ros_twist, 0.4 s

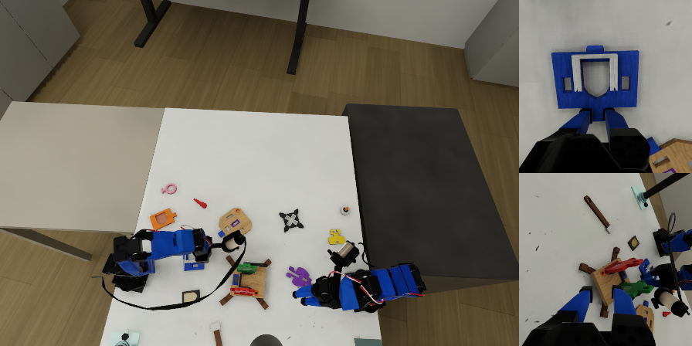R -37 -127 150, -18 73 -66, 39 67 63, 24. L 72 131 13, 0 0 -100, 99 15 0, 15. Camera -90 -19 824, 47 2 -88, 8 -100 2

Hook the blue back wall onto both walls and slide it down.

right_twist: {linear: {x: 0.000, y: -0.001, z: 0.000}, angular: {x: 0.00, y: 0.00, z: 0.00}}
right_gripper: {position: 0.024}
left_twist: {linear: {x: -0.012, y: -0.012, z: 0.061}, angular: {x: -0.27, y: -0.10, z: -0.03}}
left_gripper: {position: 0.000}
